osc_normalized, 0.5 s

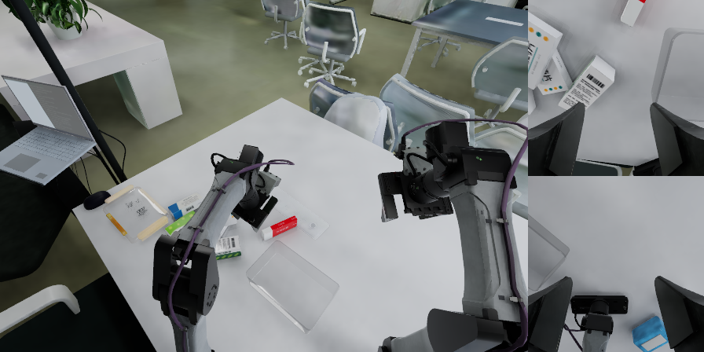R 271 -269 309, 45 1 -89, 3 -100 0, 87. L 369 105 168, 26 -17 -95, -64 -77 -4, 68. Camera -96 73 837, 70 -2 -72, -4 -100 -1

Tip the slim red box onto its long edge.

[0.000, 0.000, 0.000, 0.000, 0.000, 0.000, -1.00, 0.176, -0.295, -0.228, 0.058, 0.030, -0.311, -0.32]
